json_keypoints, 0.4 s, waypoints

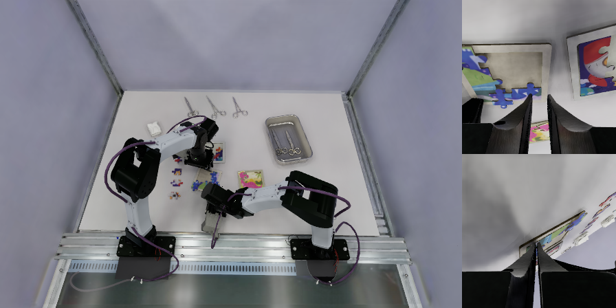R 204 86 14, 35 49 -80, 5 84 54, 0. L 303 102 37, 6 4 -100, 97 -22 5, 15. Camera -176 0 942, 52 1 -86, 2 -100 0
{"right": {"points": [162.3, 27.4, 110.0, 203.9, 77.6, 8.8, 204.9, 94.4, 19.6]}, "left": {"points": [295.5, 97.1, 156.4, 320.3, 98.1, 37.7, 285.8, 106.0, 35.8]}}

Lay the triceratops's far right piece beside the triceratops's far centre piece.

{"right": {"points": [163.2, 26.6, 108.9, 202.3, 75.6, 6.1, 203.5, 92.6, 16.6]}, "left": {"points": [291.5, 97.8, 143.0, 311.5, 100.9, 23.4, 277.6, 108.6, 23.0]}}
